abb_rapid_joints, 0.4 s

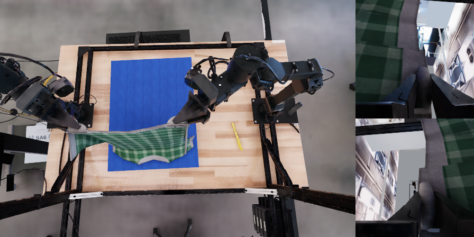R joints 13 89 108 -17 -24 94, -161 -28 541, -59 81 1, -6 -3 -100, 12. L joints -32 59 89 -30 0 -94, -171 208 540, -56 -83 1, 5 -3 100, 12. Camera -273 -29 1014, 24 0 -97, -2 -100 -1
T_ROB_R: MoveAbsJ [12.5,89.4,107.6,-16.9,-23.9,94.4], vmax, fine, tool0;
T_ROB_R: g_MoveTo 11.8;
T_ROB_L: MoveAbsJ [-32.4,58.6,89.0,-29.9,0.5,-93.6], vmax, fine, tool0;
T_ROB_L: g_MoveTo 11.8;

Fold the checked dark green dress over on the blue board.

T_ROB_R: MoveAbsJ [2.2,86.9,101.6,-24.5,-32.9,74.6], vmax, fine, tool0;
T_ROB_R: g_MoveTo 0.0;
T_ROB_L: MoveAbsJ [-8.6,53.0,83.0,-39.5,22.6,-76.4], vmax, fine, tool0;
T_ROB_L: g_MoveTo 0.0;
